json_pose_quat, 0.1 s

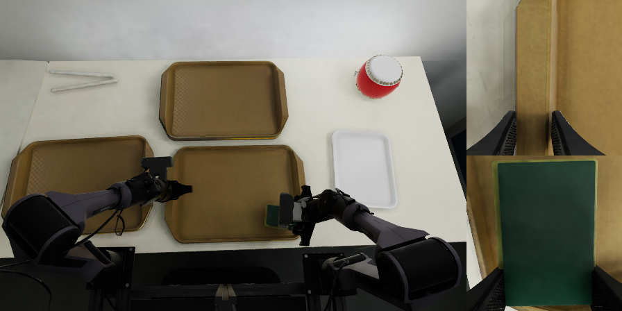R 144 -208 48, 2 25 -97, 100 -8 0, 56. L 217 165 38, 26 -7 -96, 7 -99 10, 27. Camera -12 -13 942, 36 -1 -93, 3 -100 2
{"right": {"position": [0.144, -0.208, 0.048], "rotation": [0.084, -0.730, -0.672, -0.091], "gripper": 0.056}, "left": {"position": [0.217, 0.165, 0.038], "rotation": [0.043, 0.990, 0.041, 0.128], "gripper": 0.027}}

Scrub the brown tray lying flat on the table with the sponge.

{"right": {"position": [0.153, -0.227, 0.071], "rotation": [0.077, -0.783, -0.610, -0.092], "gripper": 0.016}, "left": {"position": [0.216, 0.166, 0.036], "rotation": [0.042, 0.990, 0.043, 0.124], "gripper": 0.000}}
